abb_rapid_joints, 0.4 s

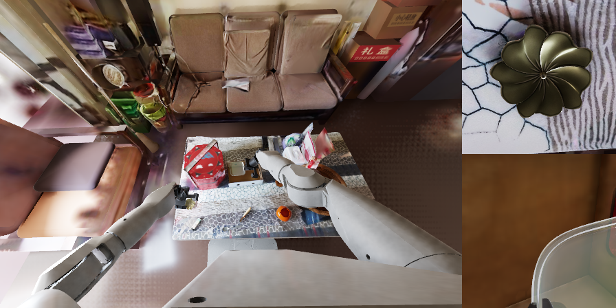R joints -48 -2 102 8 78 46 -25, 609 -30 104, -4 49 -87, -8 87 49, 3. L joints 9 46 -48 -73 -32 14 52, 398 376 94, 0 0 -100, -100 6 0, 89. Torso joints -285. Base. Camera 158 59 1062, 52 1 -86, -1 -100 -2
T_ROB_R: MoveAbsJ [-48.3,-1.7,102.5,8.5,77.5,46.0,-25.0], vmax, fine, tool0;
T_ROB_R: g_MoveTo 3.1;
T_ROB_L: MoveAbsJ [8.8,46.1,-47.6,-73.2,-31.8,14.1,51.5], vmax, fine, tool0;
T_ROB_L: g_MoveTo 89.2;
Set_torso [-285.4];
Set_base [0.0,0.0,0.0];

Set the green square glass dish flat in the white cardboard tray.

T_ROB_R: MoveAbsJ [-48.0,-1.6,101.7,7.7,78.6,46.0,-25.5], vmax, fine, tool0;
T_ROB_R: g_MoveTo 0.0;
Set_base [-0.3,0.1,0.0];
